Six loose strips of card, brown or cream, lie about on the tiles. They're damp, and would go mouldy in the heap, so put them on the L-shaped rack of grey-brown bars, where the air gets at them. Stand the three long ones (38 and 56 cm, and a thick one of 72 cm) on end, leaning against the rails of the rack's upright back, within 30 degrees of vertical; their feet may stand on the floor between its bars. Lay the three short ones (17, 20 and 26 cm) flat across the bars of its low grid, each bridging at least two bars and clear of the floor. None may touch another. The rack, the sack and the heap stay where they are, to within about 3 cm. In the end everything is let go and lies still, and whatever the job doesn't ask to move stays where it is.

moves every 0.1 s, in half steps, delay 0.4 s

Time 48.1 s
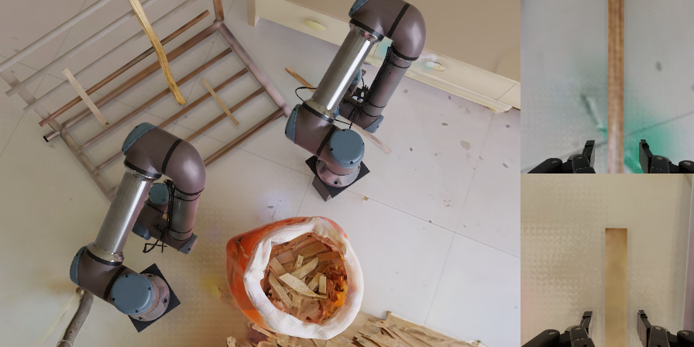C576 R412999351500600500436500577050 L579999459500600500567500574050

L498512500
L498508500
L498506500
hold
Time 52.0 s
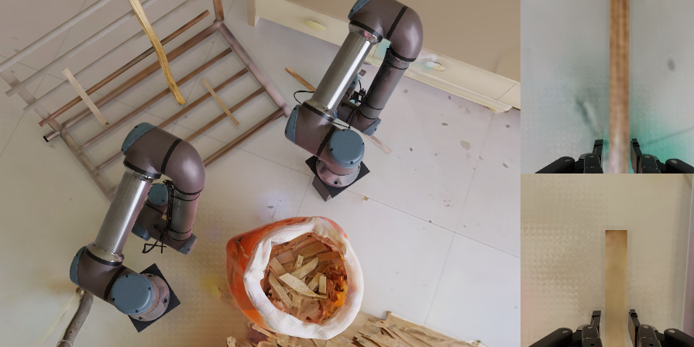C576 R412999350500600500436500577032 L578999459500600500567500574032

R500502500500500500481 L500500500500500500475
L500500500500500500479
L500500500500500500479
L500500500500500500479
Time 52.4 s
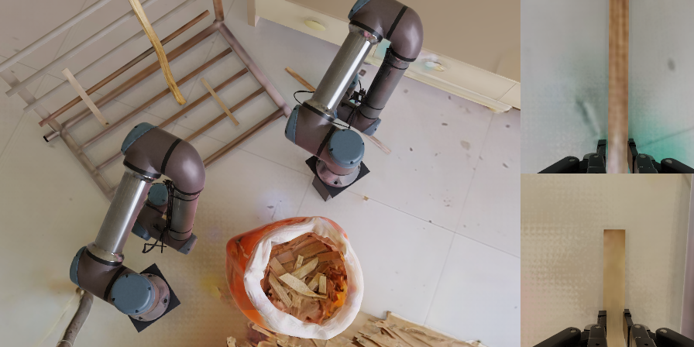C576 R412999351500600500436500577011 L578999459500600500567500574023

R500502498500500500540
R500502498500500500540
R500502500500500500540
R500502500500500500540
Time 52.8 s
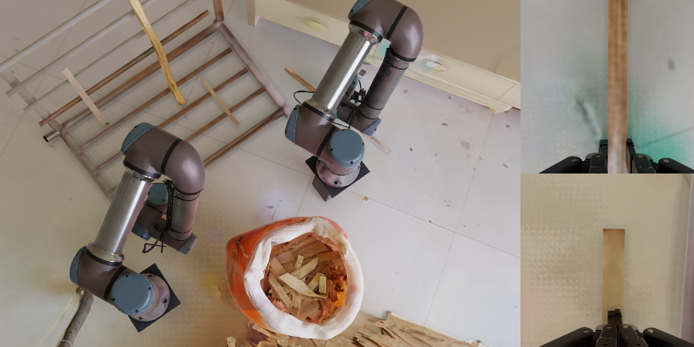C576 R412999351500600500436500577000 L578999459500600500567500574021

R499504498498500501527
R500504498498500500511
hold
hold
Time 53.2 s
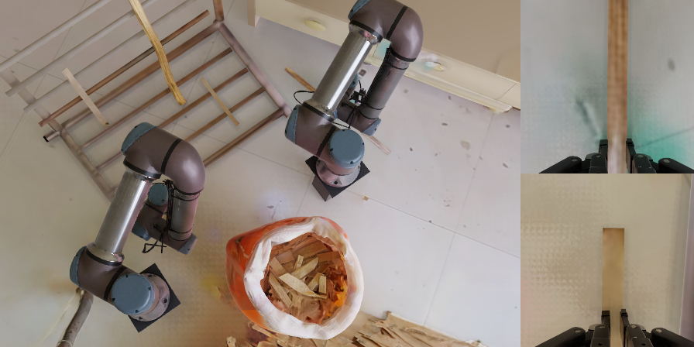C576 R412999351500600501436500577021 L578999459500600500567500574021

hold
hold
hold
hold
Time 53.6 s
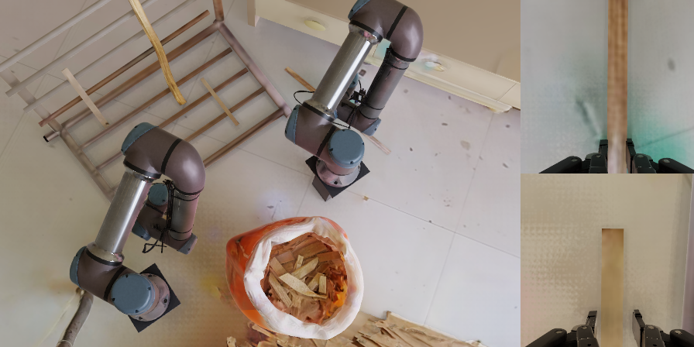C576 R412999351500600500436500577040 L578999459500600500567500574021

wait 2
R500500500500500502460
R500498500500500502460
R500498500502500500460
hold
R500500500500500500473
R500500500500500500478
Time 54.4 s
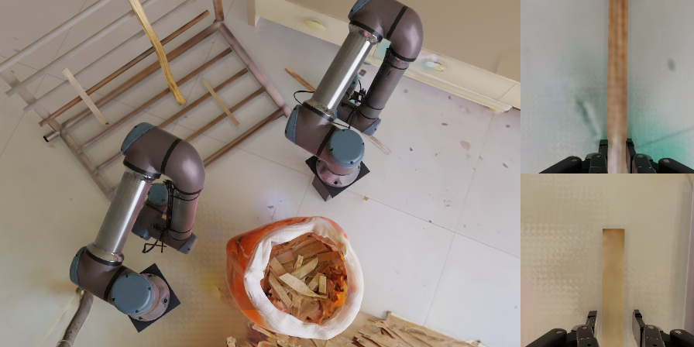C576 R412999351500600499436501577040 L578999459500600500567500574021

R500500500500500500478
R500500500500500500478
R501492502 L501486502
R501482502 L501474502
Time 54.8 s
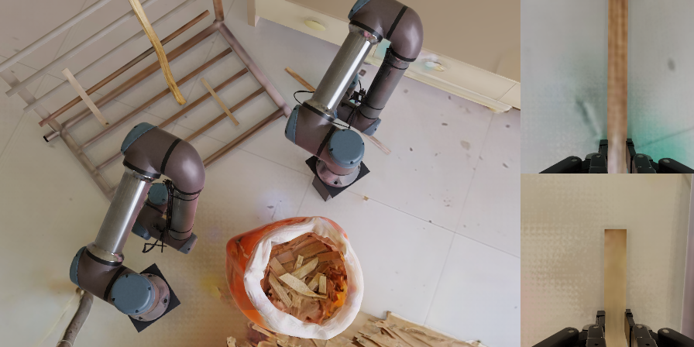C576 R412999351500600500436500577023 L578999459500600500567500574021

R501454502 L501436504
R503428505 L501402504500498500490
R502396509502498500490 L476364507503492503490
R502370511502496500490 L453334507507486504490
R501368539502480500490 L406334515515476508490
R501372566502464499490 L366344519520470509490
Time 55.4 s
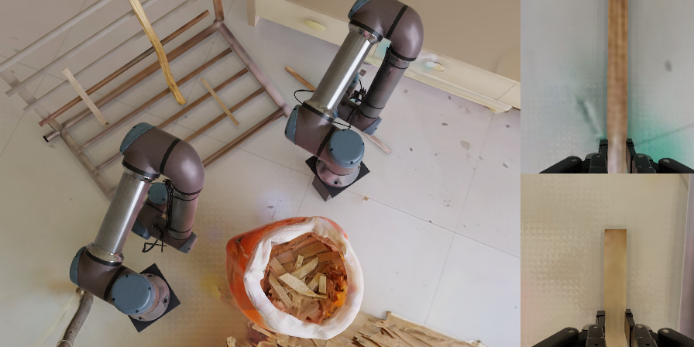C576 R412999351500600499436500577023 L578999459500600500567500574021

R501400599502446499490 L337358535528474511490
R501424626504432499490 L320368550534480514490
R501448644504424499490 L314372565539490518490
R501464652504420499490 L313374577542500522490
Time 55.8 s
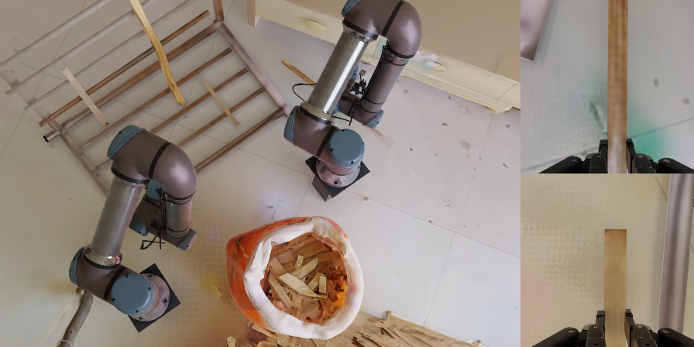C576 R412999353500600500434500575023 L573999460499600502563499577021

R499474658502416499490 L311374585543506525490
R499480660502416499490 L312374589544510529490
R498482664500416498490 L310376588544510531490
R498484664500416498490 L310376590544508533490
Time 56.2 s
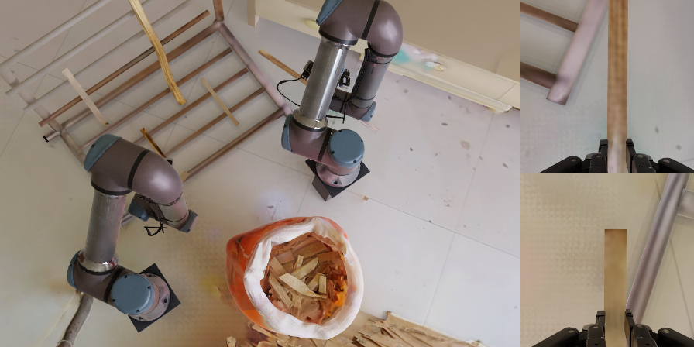C576 R412999366500600501417500556023 L553999466493599515556491582021

R496488664499414498490 L308376588543506535490
R496490662499414498490 L306374588543506537490
R496492662499414498490 L307372586540506538490
R496492662499414498490 L309372586540506540490
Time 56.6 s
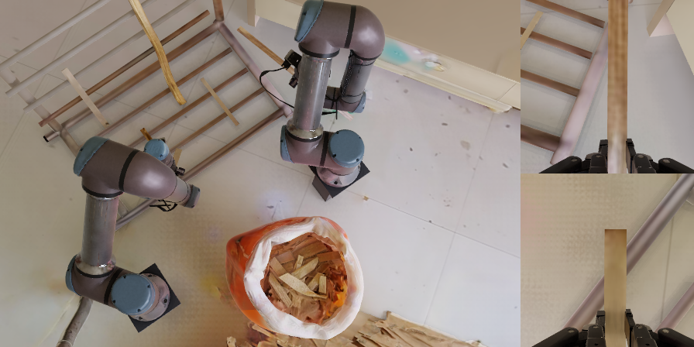C576 R413999385500600502403500524023 L531991477484593533560483578021

R495500657498416500490 L306374588539506544490
R497506651498420500490 L306378589540508549490
R495514632498428500490 L299394592540508555490
R497520615498438500490 L295408593541508559490
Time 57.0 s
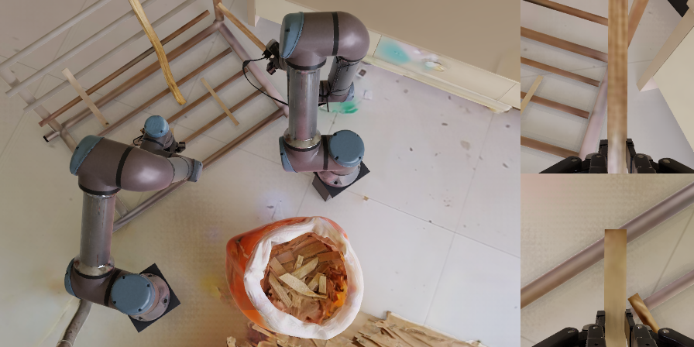C576 R412999405500600501401501488023 L508977487472583549565479573021

R498520586500452500490 L296436595540508565490
R497520563500464500490 L300458596539508569490
R499514541500476500490 L323482587534506566490
R498510524500486500490 L344498576530506563490
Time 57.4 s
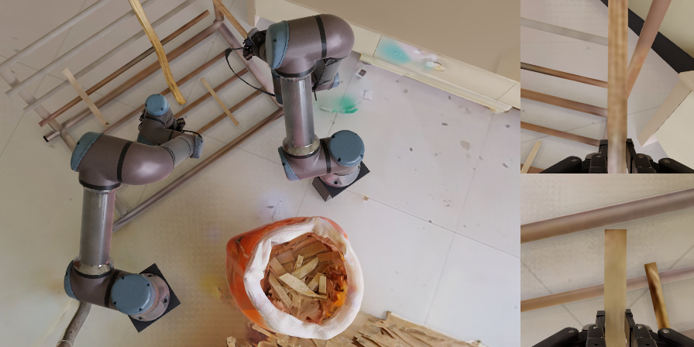C576 R412999423500600501410501456023 L485962499459566563572480567021

R499504512500492500490 L381506558521504548490
R501502506 L412510543516502537490
L445508526511502523490
L468506515507500514490
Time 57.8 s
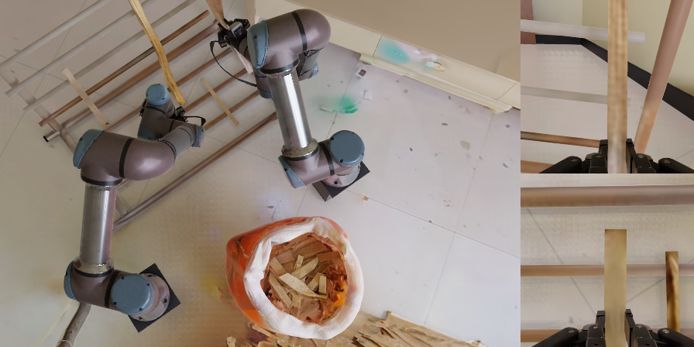C576 R412999431500600500419501442023 L462956511447542573578490562021

L484504508504500507490
L491502504
L496500501
hold
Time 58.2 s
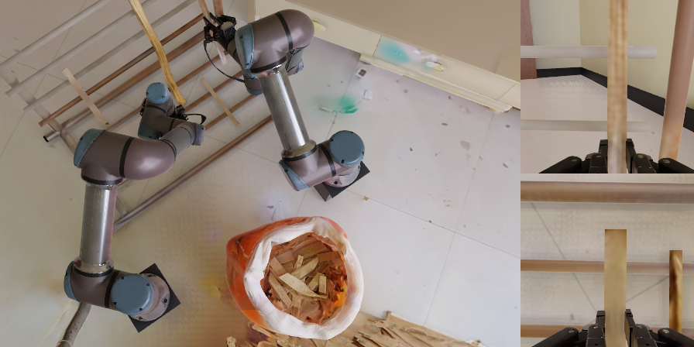C576 R412999433500600500420501440023 L450957517442527577580499560021

hold
hold
hold
R500516500 L500510502
